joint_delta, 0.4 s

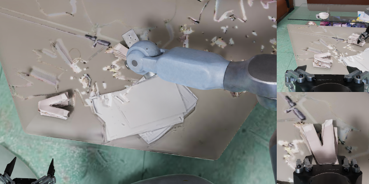R joints 11 77 -74 63 119 -36 47, 605 -29 37, 34 -3 -94, 32 -94 14, 64. L joints 112 -78 -72 -136 -19 33 39, 298 336 240, 79 -20 -58, -24 -97 0, 103. Camera 172 63 1208, 25 -5 -97, -20 -98 0

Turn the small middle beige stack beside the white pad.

R484574524431635605640460
